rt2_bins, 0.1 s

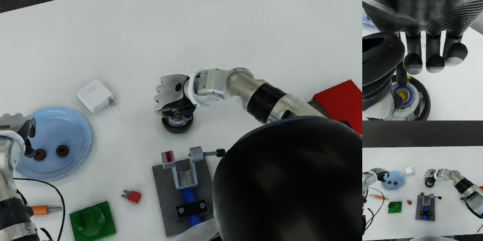R 363 -8 37, -4 -11 -99, -57 -81 11, 13, tips -4 -76 133, -5 -103 131, 5 -76 88, 19 -80 85, 30 -85 75. L 364 290 60, -1 0 -100, 100 -9 -1, 30, tips -3 75 135, -4 119 134, 7 79 84, 22 81 85, 36 82 77. Camera -32 94 714, 48 -14 -86, -27 -96 0

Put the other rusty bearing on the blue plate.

0 128 128 128 128 128 128 220 128 128 128 128 128 128 128 128 128 128 128 128 128 128 128 128 128 128 128 128 128 153 128 128 128 128 128 128 128 128 128 128 128 128 128 128 128
